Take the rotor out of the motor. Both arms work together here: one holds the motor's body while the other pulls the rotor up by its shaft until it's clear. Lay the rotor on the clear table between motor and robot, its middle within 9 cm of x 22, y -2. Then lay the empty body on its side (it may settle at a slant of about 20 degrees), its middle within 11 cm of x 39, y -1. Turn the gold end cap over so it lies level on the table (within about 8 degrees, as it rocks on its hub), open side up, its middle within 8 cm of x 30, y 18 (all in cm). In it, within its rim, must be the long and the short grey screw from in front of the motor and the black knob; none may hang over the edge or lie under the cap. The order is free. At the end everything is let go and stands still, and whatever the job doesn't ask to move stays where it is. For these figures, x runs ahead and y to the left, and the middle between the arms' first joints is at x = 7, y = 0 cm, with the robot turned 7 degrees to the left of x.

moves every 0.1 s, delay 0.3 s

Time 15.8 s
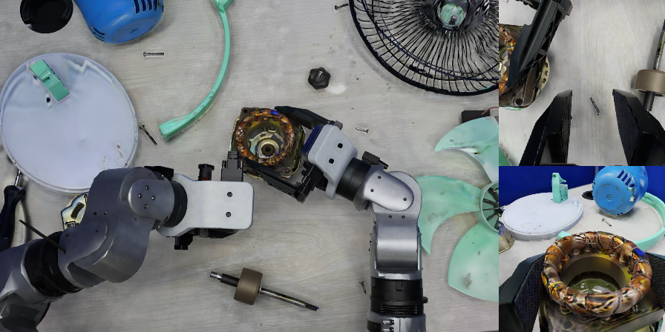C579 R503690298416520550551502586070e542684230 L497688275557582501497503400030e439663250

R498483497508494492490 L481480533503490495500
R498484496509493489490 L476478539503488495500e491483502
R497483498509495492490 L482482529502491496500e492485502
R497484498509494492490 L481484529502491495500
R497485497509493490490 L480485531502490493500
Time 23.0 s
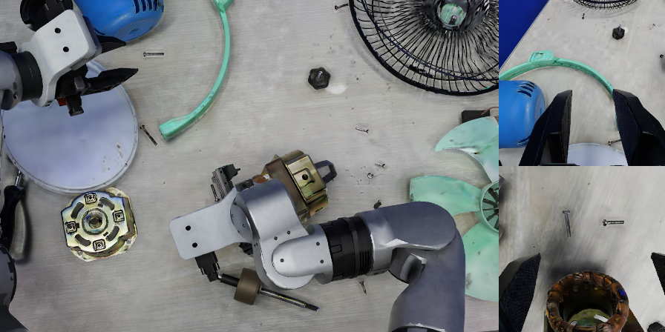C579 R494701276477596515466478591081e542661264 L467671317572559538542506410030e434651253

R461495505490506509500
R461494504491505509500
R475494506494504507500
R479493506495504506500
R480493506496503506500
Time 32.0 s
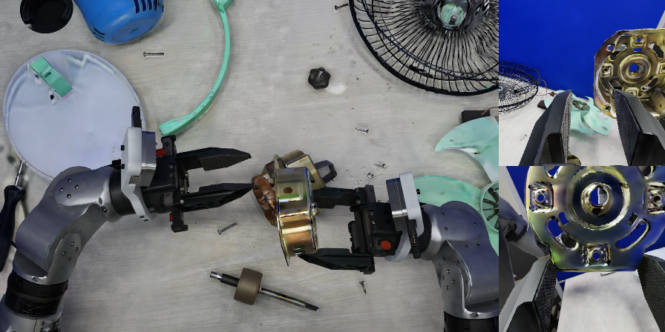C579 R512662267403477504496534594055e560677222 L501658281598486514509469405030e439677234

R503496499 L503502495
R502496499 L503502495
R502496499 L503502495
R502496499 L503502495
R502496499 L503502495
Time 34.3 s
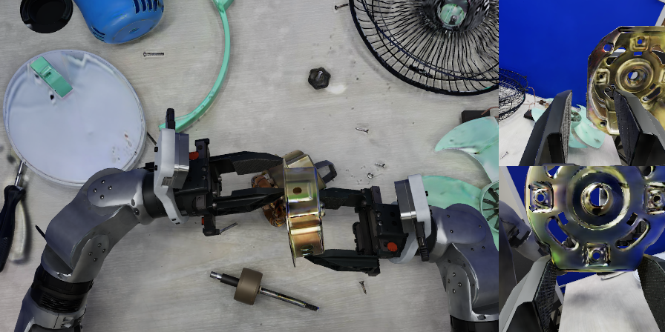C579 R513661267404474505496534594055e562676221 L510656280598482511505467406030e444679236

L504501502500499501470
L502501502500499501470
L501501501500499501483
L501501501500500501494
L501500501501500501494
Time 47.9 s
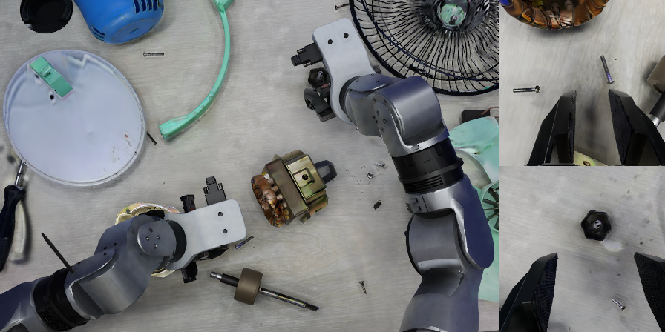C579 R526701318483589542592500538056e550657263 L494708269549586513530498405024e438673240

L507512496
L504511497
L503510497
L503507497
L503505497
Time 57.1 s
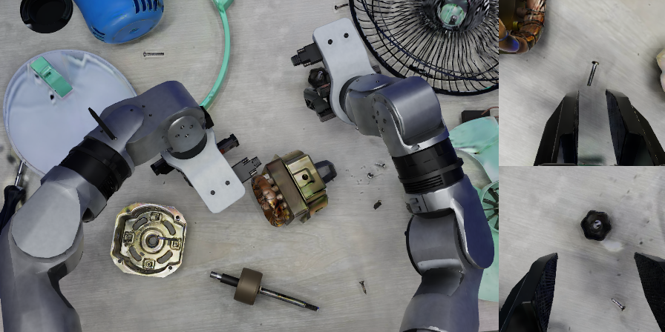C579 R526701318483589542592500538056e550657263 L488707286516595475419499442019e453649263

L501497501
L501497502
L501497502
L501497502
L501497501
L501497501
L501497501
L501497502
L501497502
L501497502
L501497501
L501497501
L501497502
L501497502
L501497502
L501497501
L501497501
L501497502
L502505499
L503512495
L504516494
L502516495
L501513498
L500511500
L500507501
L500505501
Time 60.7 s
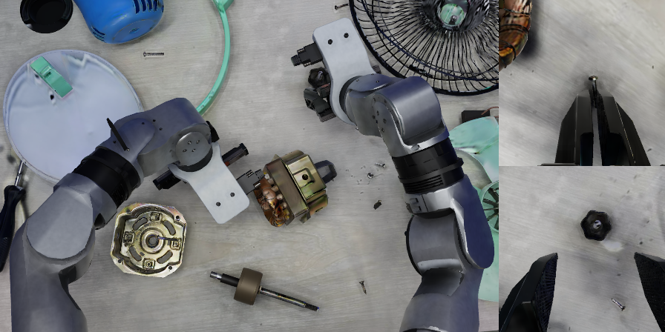C579 R526701318483589542592500538056e550657263 L489714284516596476419499441003e454652262

L494476482503478505498
L488486478504477505498
L484494474504477506498
L482496473505478506498
L480497474505478506498
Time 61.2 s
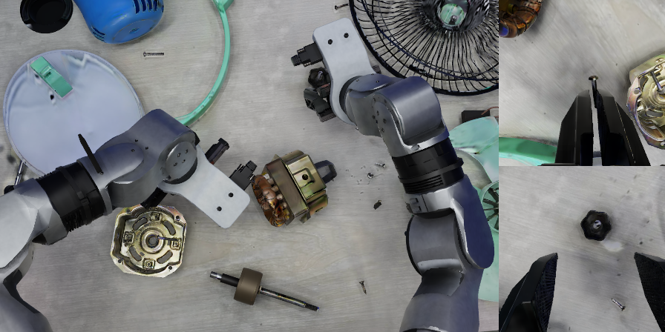C579 R526701318483589542592500538056e550657263 L484703280513598486441496419003e443642260

L480497475505478506498
L487498482503485504498
L490505487502489503498
L492511492502491502498
L494511493502493501498
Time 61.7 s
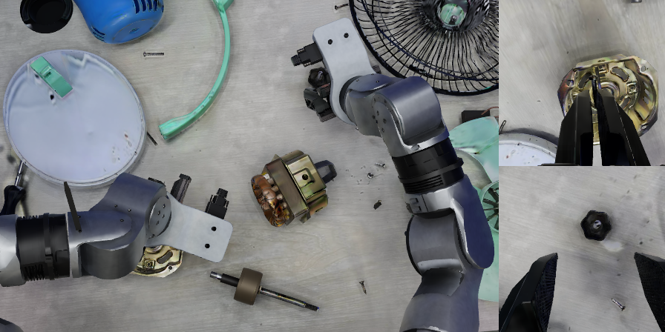C579 R526701318483589542592500538056e550657263 L475702268506600495471497404003e435640256

L498510497502496500498
L501510500
L502510500
L502510502
L501510501
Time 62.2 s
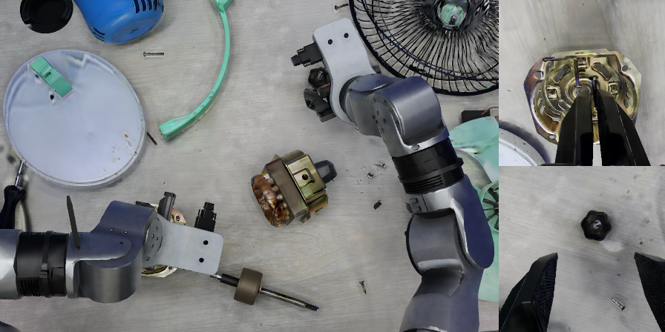C579 R526701318483589542592500538056e550657263 L472706265503600498481498402003e434644255

L501507501
L501507500
L502508500
L502507500
L501504500
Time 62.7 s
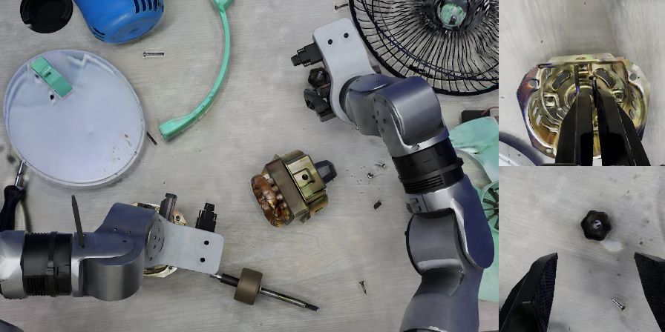C579 R526701318483589542592500538056e550657263 L472709265503600498482499402003e434646255

L501502500
L501501499
L501501500
hold
hold
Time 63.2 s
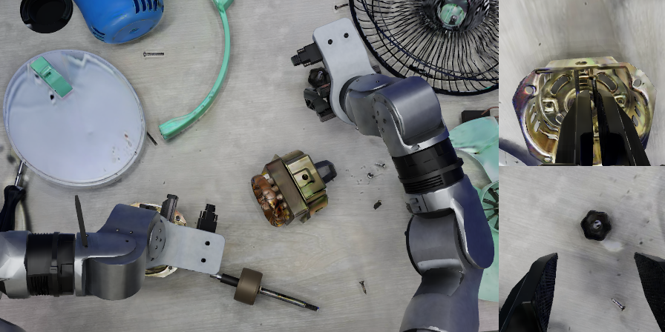C579 R526701318483589542592500538056e550657263 L472711265503600498482499402003e435647255

hold
L501501500500501500514
L501501499500501500510
L501501499499500500507
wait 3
R500507505503500501500 L502485500
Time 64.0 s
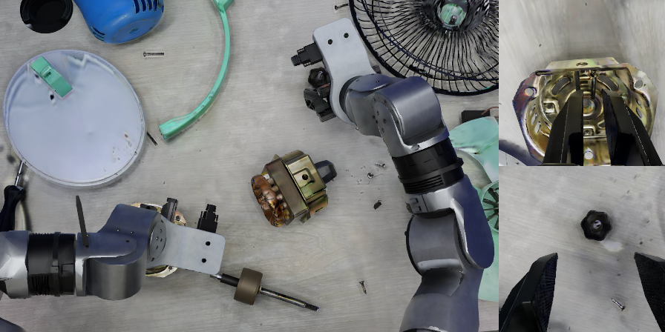C579 R526701318483589542592500538056e550657263 L472711265503600499481499402013e435647255

R499515509506500502500 L502470502500500498500
R500519512508500502500 L502460503
R499519512506500502500 L506464512500497493500
R496518512505500502500 L512469520499495488500
R497515509503500501500 L512477521500494488500
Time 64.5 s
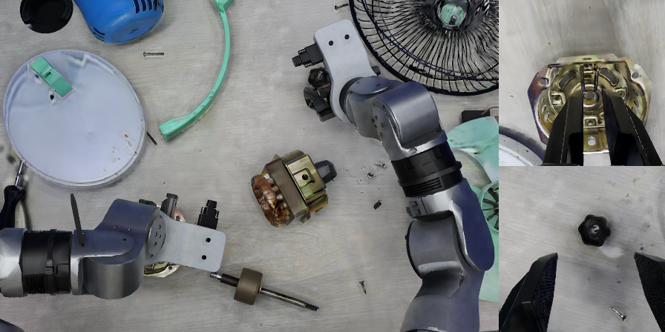C579 R526703320482587545593500537056e550659262 L473705266504600499481500402013e434644255

R498513508 L513477526501494486500
R499513507 L514476530501493485500
R497511507 L513478530501493486500
R498509506 L514477531501493485500
R499508504 L514475532501493484500
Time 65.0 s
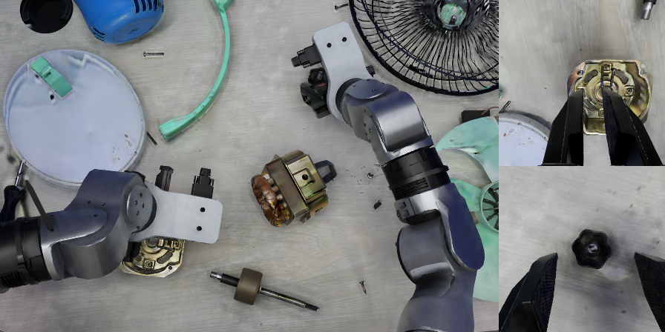C579 R525710323480584550593500537056e548661262 L476695273518598498488501401013e432639253

R499506503 L513477528502494486500
R498503502 L509477530502492485500
R498501501 L507476533502491483500
L505480527502492486500
R498501500500499499460 L501480528503492486500
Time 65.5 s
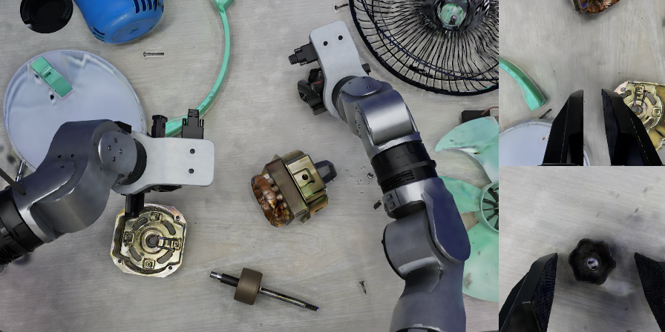C579 R524713325480584550593500536056e545661263 L481687286537593503499504400013e432639253

R498500500500499499460 L496479531504490484500
R498500500500499499460 L488477537505487481509
R498500501501499499471 L483476538506486481509
R498500501501499499471 L487481526505490487505
R498500501500499499471 L485481526505490487505
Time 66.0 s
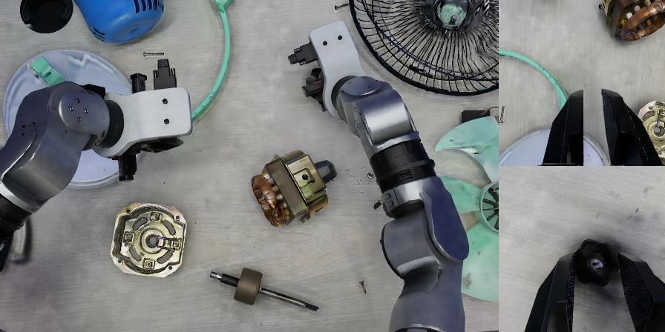C579 R524714325480584550593500536030e545660264 L480681298554583512513505401014e432640253

R498500500 L482481528506489486505
L484483524505490488500
R499499499 L487484522505492489500e502508501
R499497499 L488484521505492488500e504508503
R499482497 L486485521505492490505
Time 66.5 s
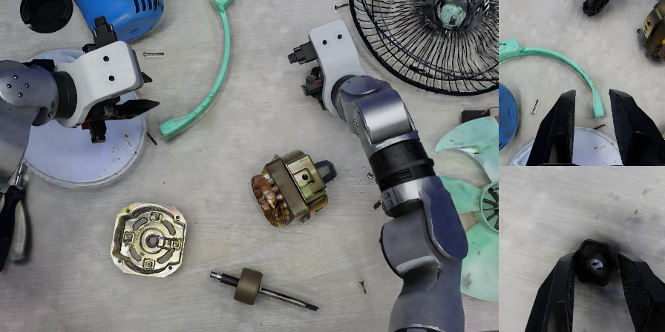C579 R524714326481584550593500536030e545660264 L472676309566571527532506405025e431643252

R501469495 L488485516504494493505
R500472496 L496489509503497496500
R494471492500497502490 L499491505503498497500
R493467491501496502490 L501491503503500498500
R494469493502496502490 L501492502
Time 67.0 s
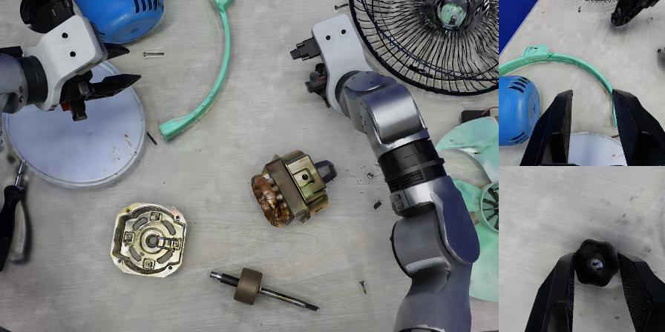C579 R525707325482584550593498537030e547659263 L467673316571561536542505409029e432646253

R484477486502491503490 L500493502
R476479481503487504490 L500493502
R480484484503489503490 L500493502
R476486483503487503490 L501493502
R473487480504484504490 L502493502
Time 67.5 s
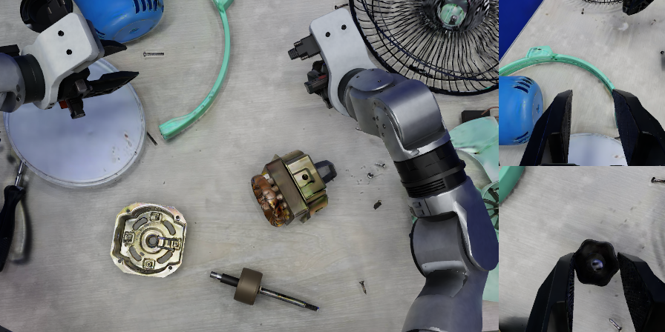C579 R522696321476583550590499544030e551657263 L466673317571560537543506410029e432646253

R476489482504486504490 L502493501
R474490480503485503490 L502492501
R470490477503483503490 L501492501
R474492479502485503490 L500493502
R474496477502486502490 L500493502
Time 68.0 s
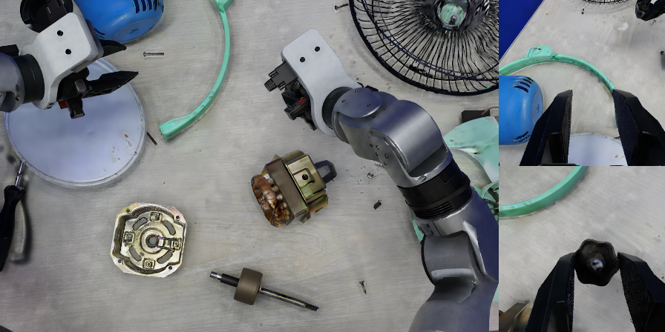C579 R513690314463579549579500561030e554659260 L467673316571560537542505410029e432646253

R472499474501485501490 L500493502
R473499475501486501490e501497501 L500493502
R472503473500486500490e499497502 L500493502
R470505472499485500490 L501493502
R467506470499485500490 L500493502
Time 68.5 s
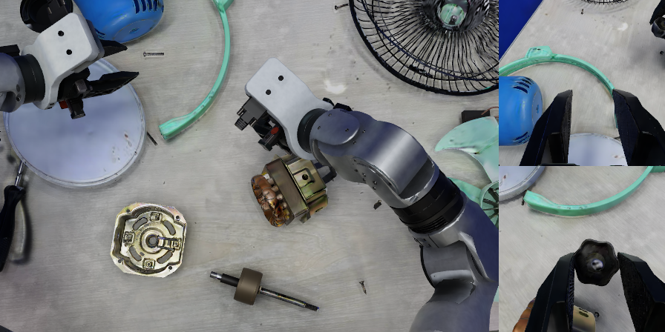C579 R502687304450576542564499577030e554659260 L467673316571560537542505410029e432646253

R469508470498486498490 L501493502
R469510469498486497490 L501492502
R470512469498486496490 L501493502
R479509477498490497490 L501493502
R480509477498491497490e488498506 L501493502
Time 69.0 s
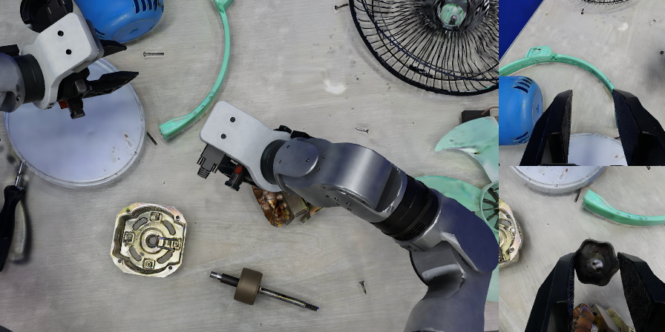C579 R490689292444577530546499589030e551660261 L466673317571560537542505410030e432646253

R477510475498490497490e486497507 L501493502
R470513468497487497490 L501493502
R478511475497490497490 L501493502
R480512478497491497490 L501492502
R478513476497491496490 L501492502
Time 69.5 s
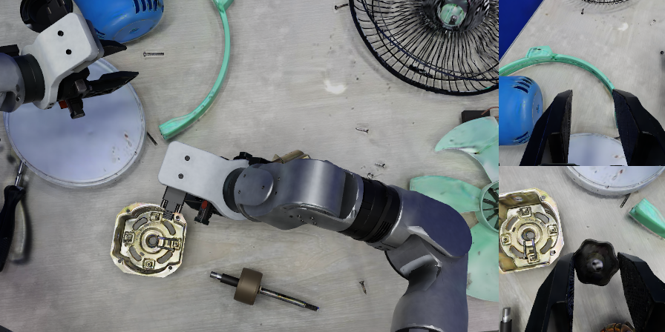C579 R479693282444580520530497595030e544660264 L466673317571560537543505410030e432646253

R472515472498489496490 L501494501
R482511483499493497490e483497503 L501494501
R487516491500497498490e490499501 L501494501
R488518493 L500495501
R486520490498499500490 L500495501
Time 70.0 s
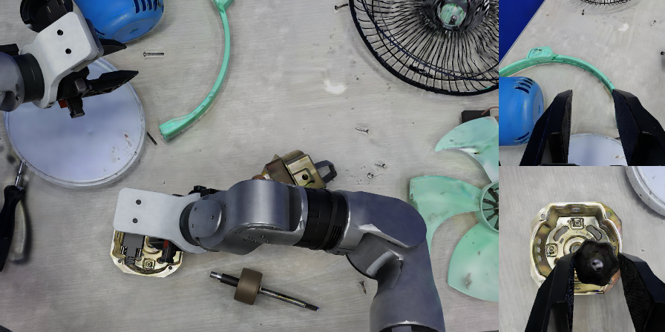C579 R469698270445583508514500599030e534661265 L467672317571560537542506410030e432646253

R488517493 L500495501
R492511496 L500495501
R494510497 L500495501
R496510498 L500495501
R496510497 L500495501
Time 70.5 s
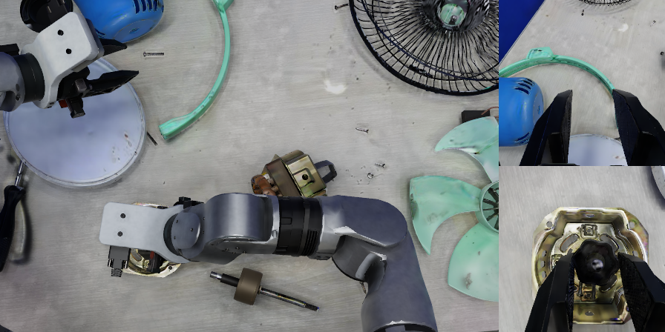C579 R465705268446584508513499599030e530662264 L467672317571560537542506410030e432646253

R496509498 L500495501
R496508497 L501496501
R496506497 L501497500
R497506497 L500498500
R497506497 L500498500
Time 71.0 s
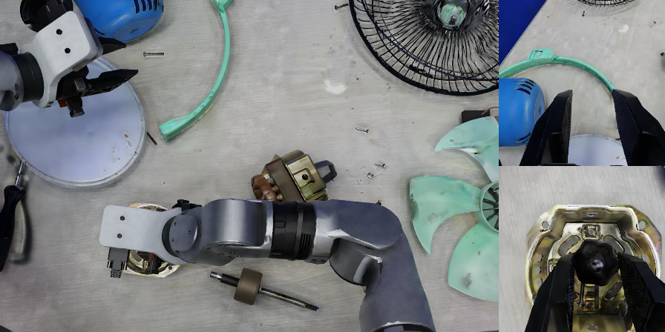C579 R464708268447584508513499599030e530663263 L466672317571559538542506410030e432646253

R497505498
R497503498
R497501497
R497500497
R497500497
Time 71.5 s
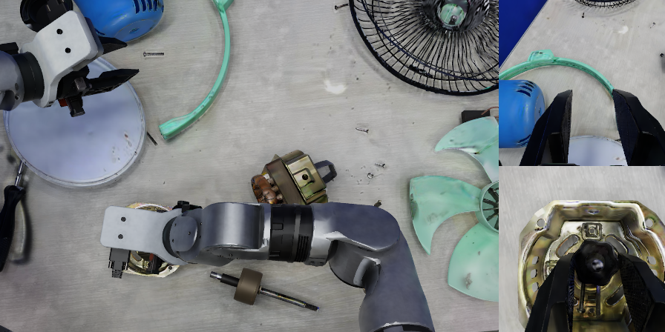C579 R464711268447584508513499599030e530664263 L467671317571559538542506410030e432645253

R497500497
R497500497
R497500497
R497500497
R498500498
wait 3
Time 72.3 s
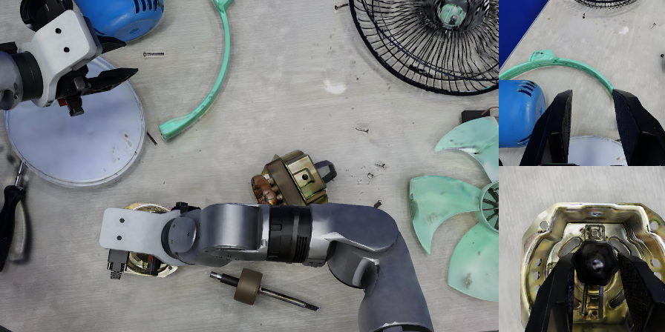C579 R464711267446584507513500599030e529664263 L467671317571559538542506410030e432645253

R500500499500499500514
R500500500500499500511
R500500500500500500509
hold
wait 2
R503488500
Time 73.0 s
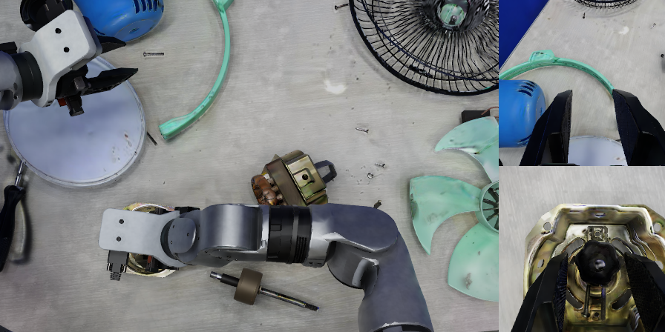C579 R463711267446584507512500599040e529664263 L467671317571559538543507410030e432645253

R505476499
R510465498500499502506
R516463500500499503506
R527461503500498506522
R533459503500497509519
R533463503501496509524
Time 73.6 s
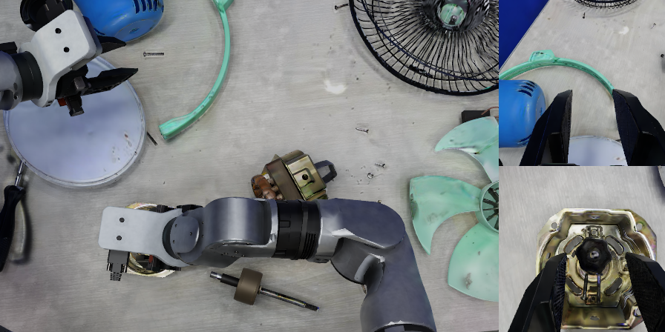C579 R466704267446584507513499599044e532662264 L467671317571559538543507410030e432645253

R527466499500496509515
R518475499500497507513
R513482500500498506506
R505490498499498504500
R502495501
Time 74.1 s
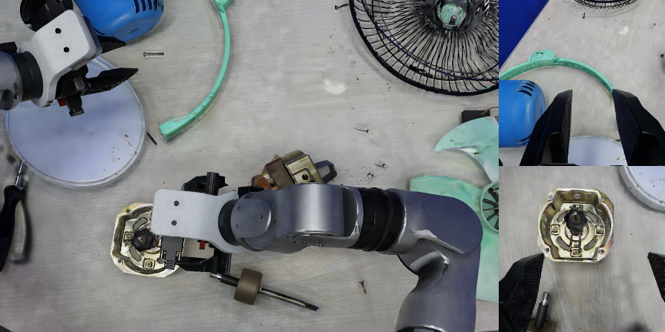C579 R479689270438578508511499599078e547657265 L467671317571559538543507410030e432645253

R500497502
R501499503
R501499503
R501499503
R501499503
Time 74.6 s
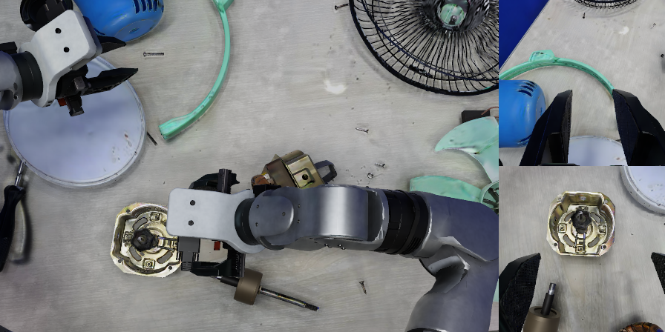C579 R481686269434575504508501600082e552655264 L467671317571559538543507410030e432645253

R501499503
R501499503
R501499503
R501499503
R501499503
R501499503
R501499503
R501499502
R501499502
R501500502
R501500502
R501500502
R501500502
R501500502
R501500502
R501500502
R501500502
R501500502
R501500502
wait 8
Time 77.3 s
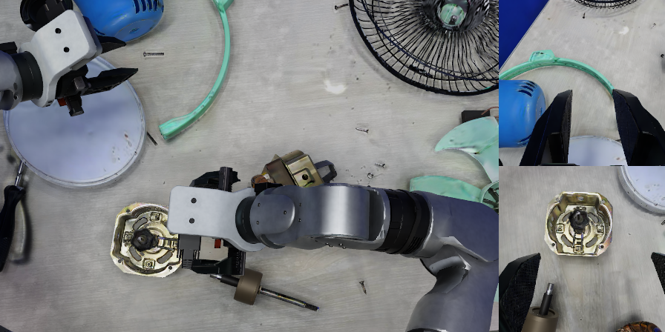C579 R482686270434575505509501600082e552655263 L467671317571559538543507410030e432645253

hold
hold
hold
hold
hold
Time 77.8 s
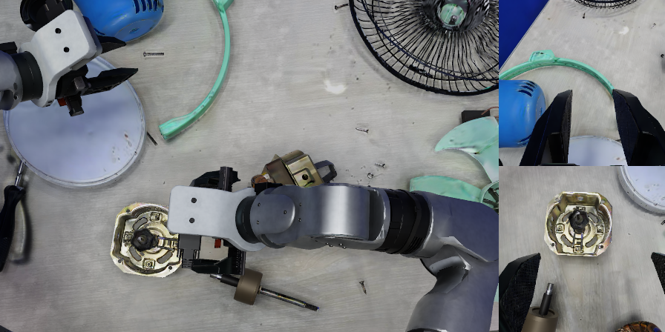C579 R482686270434575505509501600082e552655263 L467671317571559538543507410030e432645253

done
